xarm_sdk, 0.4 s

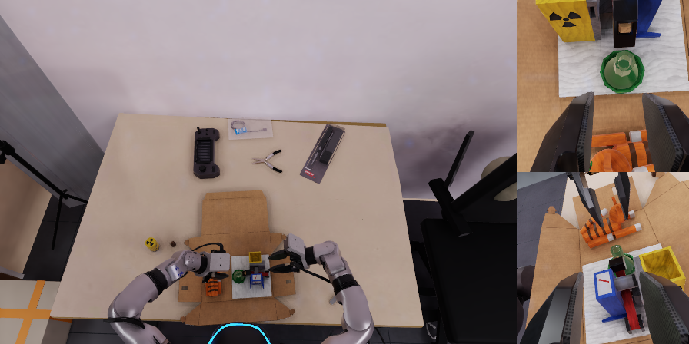R 292 -68 145, -15 91 -38, 95 2 -32, 35. L 280 71 80, 6 -62 -78, -100 -5 -4, 31. Camera 67 -23 1098, 48 1 -87, 5 -100 2
right.set_servo_cartesian([292.2, -67.8, 144.5, -139.7, -60.2, 54.7])
right.set_gripper_position(365)
left.set_servo_cartesian([280.1, 70.6, 80.3, -177.2, -38.6, -89.1])
left.set_gripper_position(323)

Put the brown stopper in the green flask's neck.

right.set_servo_cartesian([303.4, -42.0, 167.8, -125.0, -62.9, 40.7])
right.set_gripper_position(374)
left.set_servo_cartesian([290.2, 99.0, 90.0, -174.5, -28.3, -97.8])
left.set_gripper_position(414)
